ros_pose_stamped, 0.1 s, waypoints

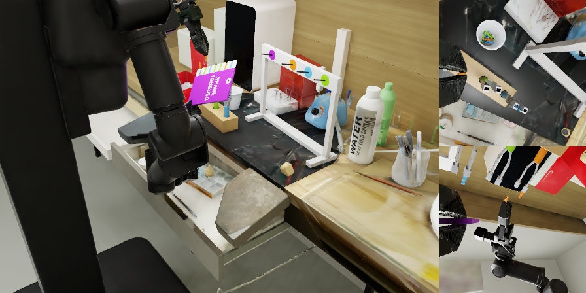R 262 -9 150, 54 62 57, -79 13 60, 7. L 425 155 242, 13 -42 -90, -86 -50 10, 4. Camera -380 -1075 737, 49 70 -52, 81 -58 -1
right_pose: {position: {x: 0.2622, y: -0.0093, z: 0.1503}, orientation: {x: -0.007, y: 0.461, z: 0.660, w: 0.593}}
right_gripper: {position: 0.0071}
left_pose: {position: {x: 0.4246, y: 0.1546, z: 0.2417}, orientation: {x: 0.849, y: -0.478, z: 0.165, w: 0.154}}
left_gripper: {position: 0.0041}

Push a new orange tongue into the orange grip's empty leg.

right_pose: {position: {x: 0.2622, y: -0.0098, z: 0.1499}, orientation: {x: -0.002, y: 0.464, z: 0.661, w: 0.590}}
right_gripper: {position: 0.0000}
left_pose: {position: {x: 0.4274, y: 0.1586, z: 0.2364}, orientation: {x: 0.862, y: -0.462, z: 0.171, w: 0.119}}
left_gripper: {position: 0.0000}
